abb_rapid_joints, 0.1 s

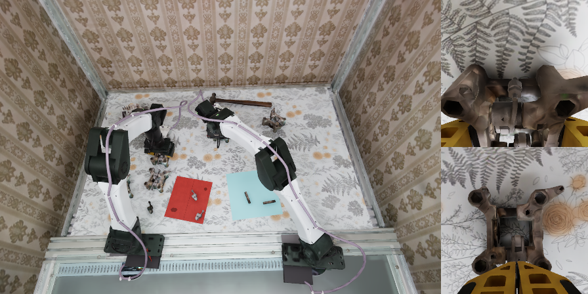R joints 43 142 126 -53 21 41, 455 31 68, 48 -4 -88, -5 -100 2, 0. L joints -5 114 78 -55 -1 0, 355 275 35, -1 1 -100, -8 -100 -1, 53. Camera -152 -30 946, 52 6 -85, 7 -100 -3
T_ROB_R: MoveAbsJ [42.6,141.8,126.3,-53.3,20.7,40.9], vmax, fine, tool0;
T_ROB_R: g_MoveTo 0.0;
T_ROB_L: MoveAbsJ [-4.7,113.7,77.9,-54.6,-0.8,-0.1], vmax, fine, tool0;
T_ROB_L: g_MoveTo 53.4;

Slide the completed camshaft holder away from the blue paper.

T_ROB_R: g_MoveTo 40.0;
T_ROB_L: MoveAbsJ [-4.7,113.7,77.8,-54.6,-0.8,-0.1], vmax, fine, tool0;
T_ROB_L: g_MoveTo 73.8;
